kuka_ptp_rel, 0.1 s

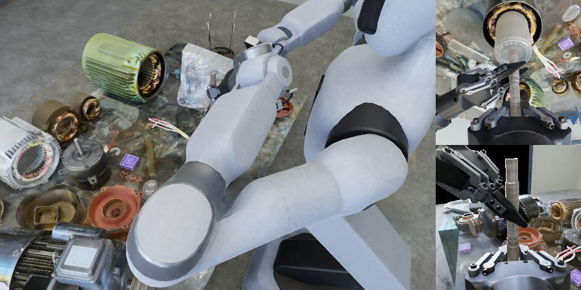R joints -151 -14 102 130 73 -6 -16, 377 -9 295, 35 87 -35, 93 -37 0, 19. L joints -44 -41 57 -140 38 -25 61, 381 -31 359, 58 -46 -67, 62 78 1, 16. Camera 100 603 935, 25 -61 -75, -93 -38 0

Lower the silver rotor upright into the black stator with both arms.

R: PTP_REL {A1 -0.56, A2 -0.26, A3 -0.42, A4 -0.29, A5 -0.67, A6 0.71, A7 0.24}
R: GRIP(0.0)
L: PTP_REL {A1 0.71, A2 0.01, A3 0.56, A4 -0.21, A5 1.25, A6 0.33, A7 -0.17}
L: GRIP(0.0)
